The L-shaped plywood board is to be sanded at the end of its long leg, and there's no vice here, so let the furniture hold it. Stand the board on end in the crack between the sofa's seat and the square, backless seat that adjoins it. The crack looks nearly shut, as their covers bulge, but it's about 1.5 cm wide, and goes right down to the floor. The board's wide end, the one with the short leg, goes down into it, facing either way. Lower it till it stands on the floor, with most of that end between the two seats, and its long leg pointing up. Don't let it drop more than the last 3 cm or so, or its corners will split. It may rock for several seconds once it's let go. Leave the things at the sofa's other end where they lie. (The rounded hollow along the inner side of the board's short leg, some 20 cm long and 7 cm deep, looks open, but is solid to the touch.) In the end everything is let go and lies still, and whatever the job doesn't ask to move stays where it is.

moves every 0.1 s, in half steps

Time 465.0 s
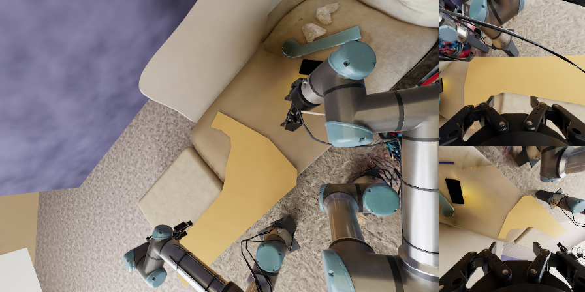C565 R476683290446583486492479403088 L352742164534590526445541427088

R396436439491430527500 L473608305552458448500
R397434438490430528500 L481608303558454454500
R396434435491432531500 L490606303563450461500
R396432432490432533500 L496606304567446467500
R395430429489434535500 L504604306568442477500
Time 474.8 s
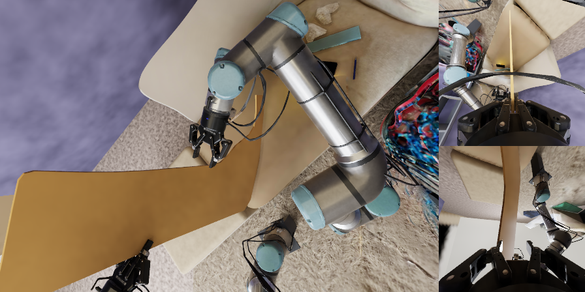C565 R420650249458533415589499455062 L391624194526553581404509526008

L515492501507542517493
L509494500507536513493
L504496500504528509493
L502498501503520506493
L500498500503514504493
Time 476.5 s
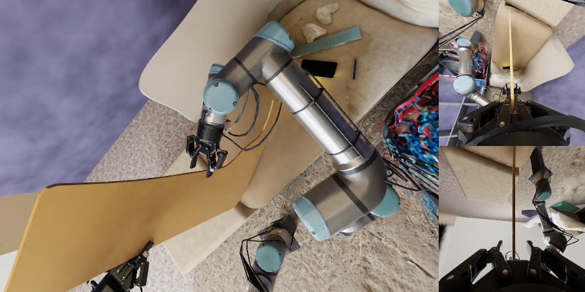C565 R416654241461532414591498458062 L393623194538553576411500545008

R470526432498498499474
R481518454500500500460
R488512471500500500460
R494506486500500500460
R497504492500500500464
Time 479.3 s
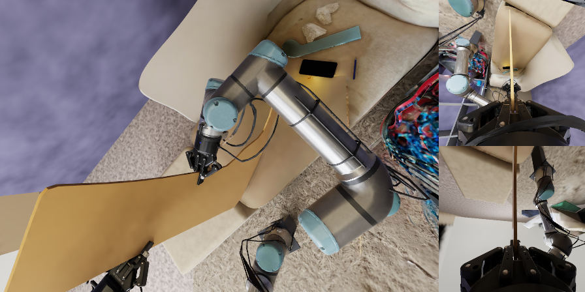C565 R412657233461532414591498458009 L393623194538553576411500545008

L501500498501500498540
L498502495501500498540
L497502492500500500540
L490506477500500500540
L484510462500500500540
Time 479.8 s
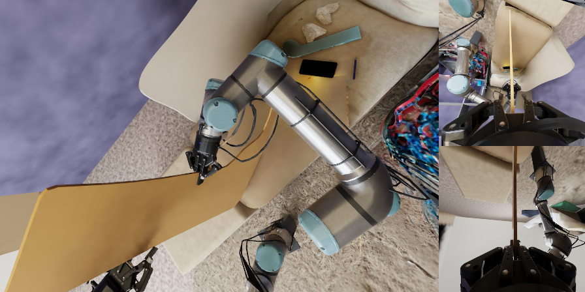C565 R412657233461531413591498458009 L392623193539553576411500545048

R498494499 L473516443500498500540
R498486499 L466522426500498500540
R487474502503508499492 L457542410497486489531
R478464504505516498492 L448560396492474480518
R464466508509524496492 L446572395489460469500
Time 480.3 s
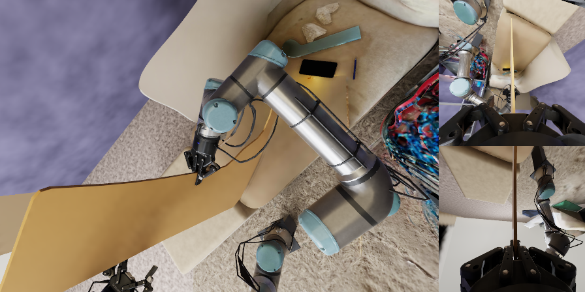C565 R411655233459532415590498456009 L387628182537553576409503541088

R457468509512532495492 L446580400486452461500
R452472511512536495492 L449582408485446456500
R449474512512538495492 L451580416486442454500
R447476511512538495492 L455578422484440453500
R448478509512538495492 L456578428484440453500
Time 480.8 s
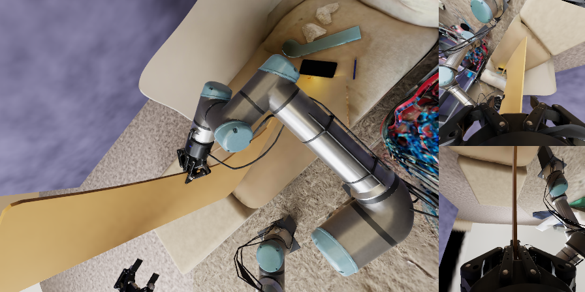C565 R403651235446539426580498441009 L379640169527552581405526515088

R450482510509538496492 L457578430484438453500
R450486510509538496492 L459578431484438453500
R450490510506540497492 L460580434484438453500
R449492512504540497492 L460580434484440453500
R445494510503542499492 L462580435485440451500
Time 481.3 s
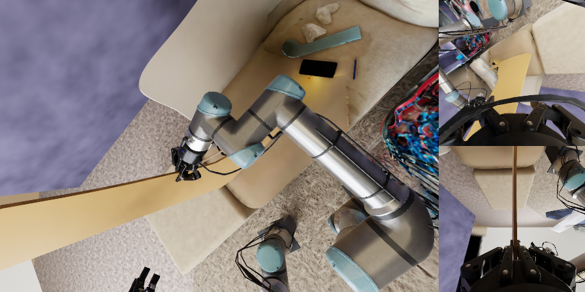C565 R396650236433544440567499426009 L372652159514554583414549482088

R444494512502542501492 L461582437483440451500
R439496513502546501492 L463584438483438451500
R434496513499550502492 L463584438482438452500
R428496517499554502492 L463588440484438453500
R421496518499560502492 L463588440484438453500
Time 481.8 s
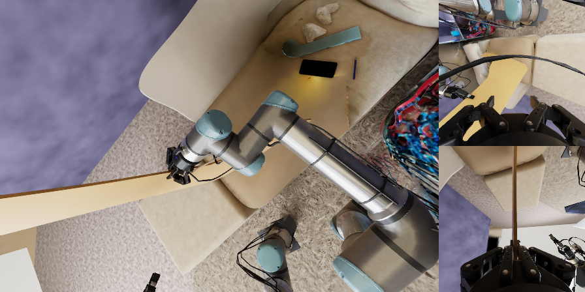C565 R386650238421545458547499412009 L366664150502560580439564454088

R418496518498562504492 L463592440484440453500
R415498521498564504492 L465596441484440453500
R412498522499566506492 L465602441484440453500
R412498522499566506492 L465606441484438453500
R412498522501566507492 L466612444484440453500
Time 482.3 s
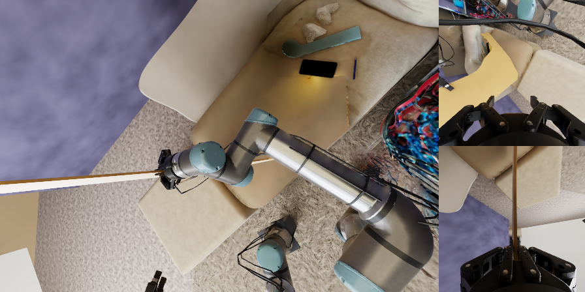C565 R373650241411544486516499401009 L360679141494567574473570434088

R414496523501566507492 L468618445485442456500
R414494523501566507492 L473620452485448460500
R414496523501568507492 L477620458487454464500
R415496521501568507492 L483610468491464473500
R415496521503568508492 L488598476492474480500
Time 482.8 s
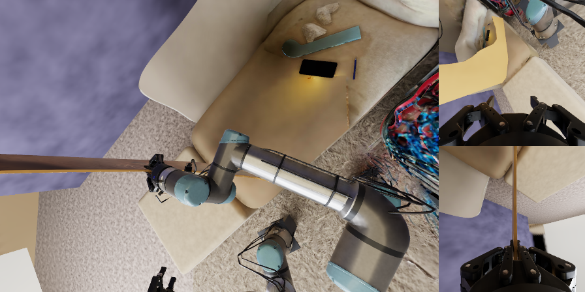C565 R360651244411542517481500402009 L356696135490574567505567426088

R417496520503566508492 L493576483495484488500
R417498520503566508492 L498556490497490492500
R420498519503564506492 L501536494499494497500
R423498518502562505492 L502522496
R431500516503556504492 L502512496
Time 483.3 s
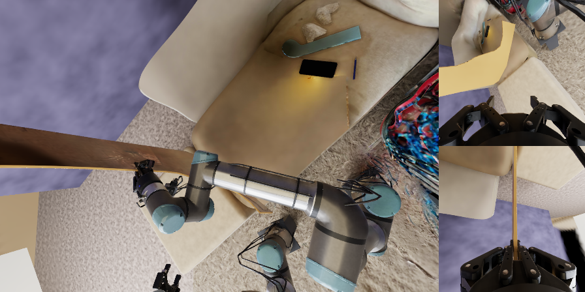C565 R348651247420539546450500413009 L355705133490575565512566425088

R436498514503552504492 L501506498
R448498513501544503492
R456498511501536503492
R467498508502528501492
R477498506502520501492
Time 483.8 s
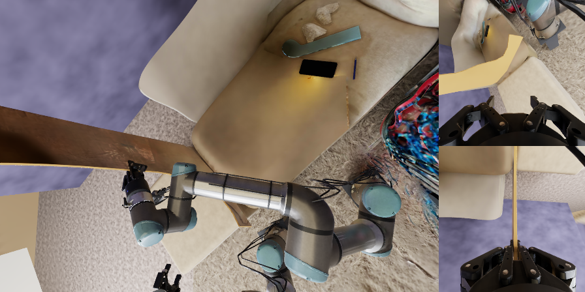C565 R340651249432538562432500426009 L355705133490575565512566426088

R484498505502514501492
R491498504500508500492
R496498503
hold
hold
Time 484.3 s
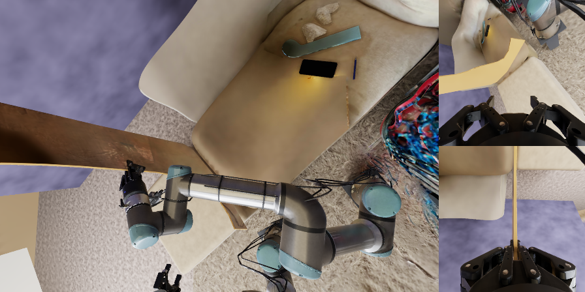C565 R339651249435538565429500429009 L355705133489575565512566426088

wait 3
R497502501
R498506499
R496516495
R495526493502500501492
R494540490
R492550489
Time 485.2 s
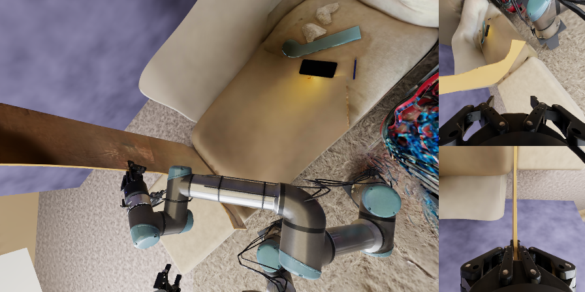C565 R338653249435538566429500430009 L355705133489575565512566426088

R493554487
R493556487
R491554486
R489554486
R489554486
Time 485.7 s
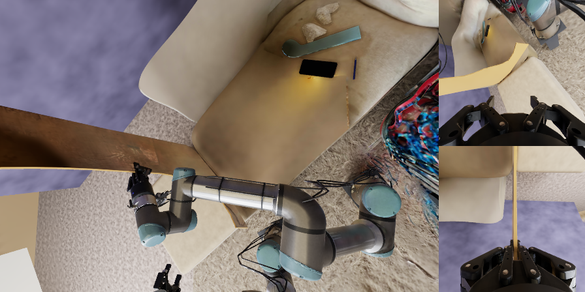C565 R337661247435538566429500430009 L355705133489575565512566426088

R488556485
R487562486
R487562486
R489564490
R491564491
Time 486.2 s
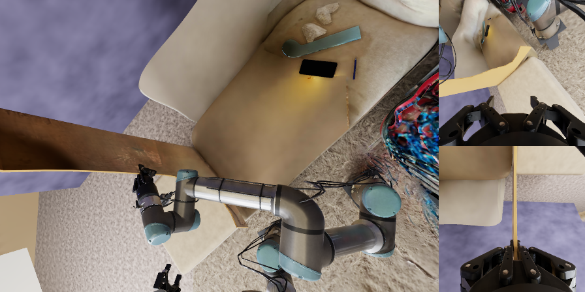C565 R335669245435537566429500430009 L355705133489575565512566426088

R496570495
R497576496
R500594500
R502610501
R504632502
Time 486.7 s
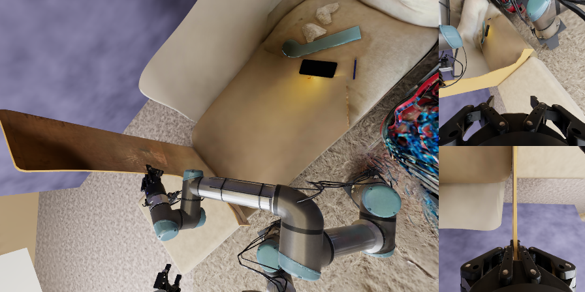C565 R334682244435537566429500430009 L355705133489575565512566426088

R504648502
R504662502
R504668502
R504672502
R504674502
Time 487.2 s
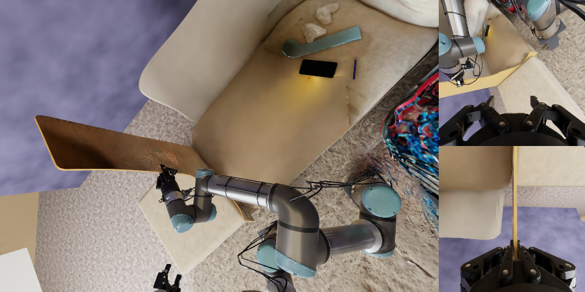C565 R335706244435537566429500430009 L355705133489575565512566426088

R503674504
R501676503
R501660503
R502644501
R504620502
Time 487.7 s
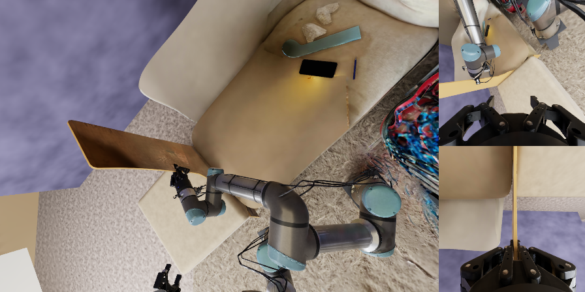C565 R335730244435537566429500430009 L355705133489575565512566426088

R504600502
R504582502
R502570501
R502554501
R502542501
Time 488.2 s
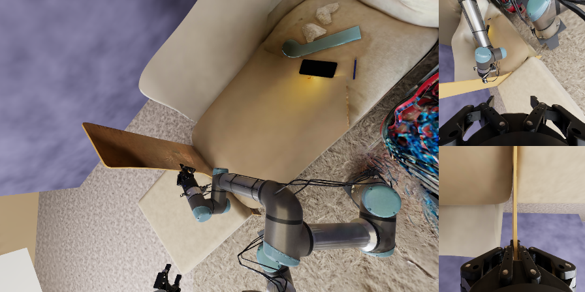C565 R335742244435537566429500430009 L355705133489575565512566426088

R502528501
R502516501
R502514501
R502514501
R502514501
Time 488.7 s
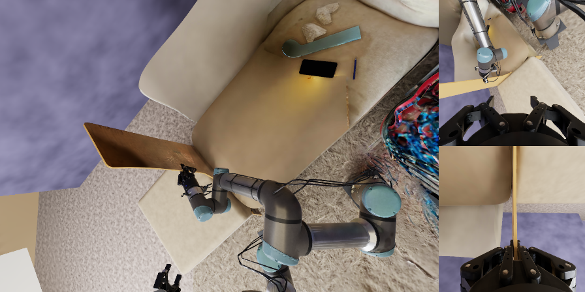C565 R335743245434537566429499430009 L355705133489575565512566426088

R502514501
R502514501
R502514501
R502514501
R502514501
R502514501
R502514501
R502514501
R502514501502500496540
R502514501502500496540
R502514501502500496540
R503514499500500496540
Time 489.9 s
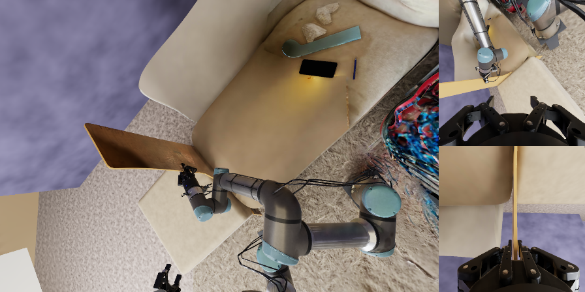C565 R335744245435537566429500430017 L355705133489575565512566426088

R507506495499500497540
R510502489499500497539
R523492478498500499525
R534480466500500500521
R547472452500500500516
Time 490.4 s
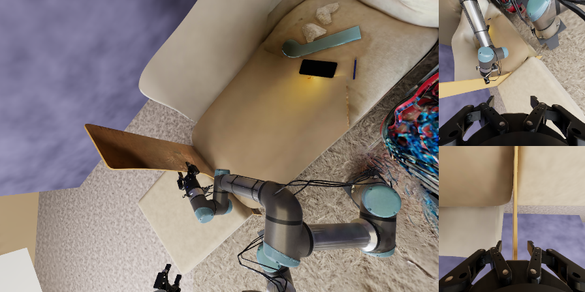C565 R336744243435537566429501430065 L355705133489575565512566426088

R560466441
R562464437
R561464439
R551470450
R541476460
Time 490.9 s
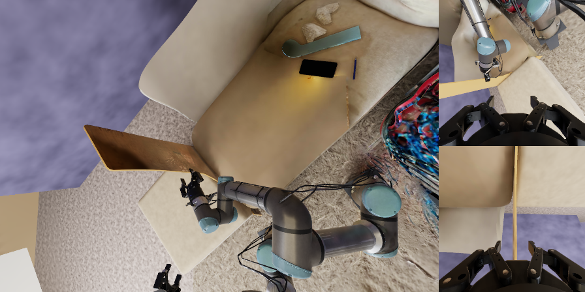C565 R345739234435537567429501430070 L355705133489575565512566426088

R527484474
R517490484
R511494492
R506496497
R504498497
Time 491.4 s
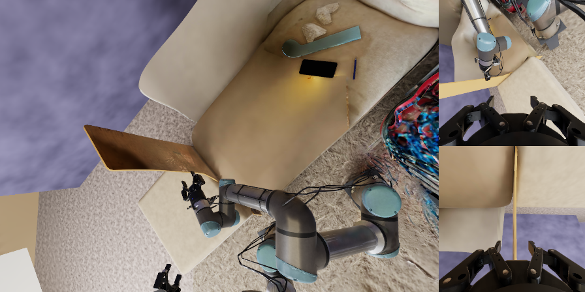C565 R348738232435537566429501430070 L355705133489575565512566426088

hold
hold
hold
hold
hold
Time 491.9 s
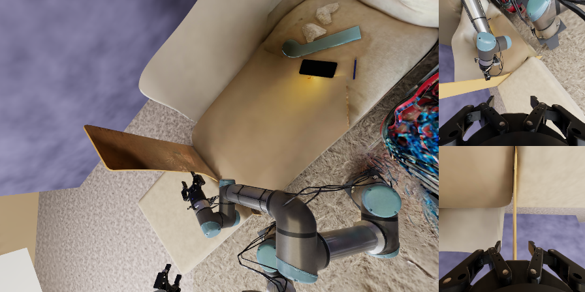C565 R348737231435537566429501430070 L355705133489575565512566426088

hold
hold
hold
hold
hold
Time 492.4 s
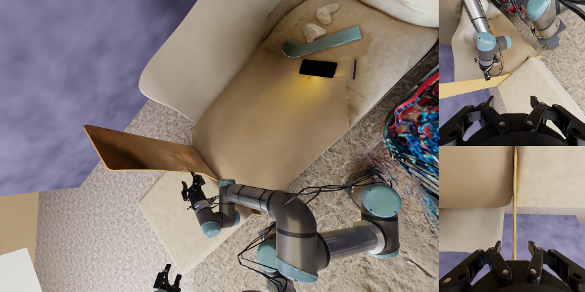C565 R348737231435537566429501430070 L355705133489575565512566426088

hold
hold
hold
hold
hold
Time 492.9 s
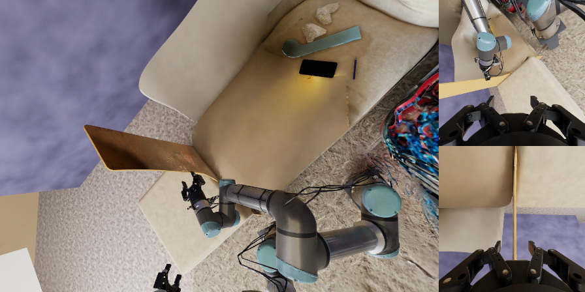C565 R348737231435537566429501430070 L355705133489575565512566426088

done
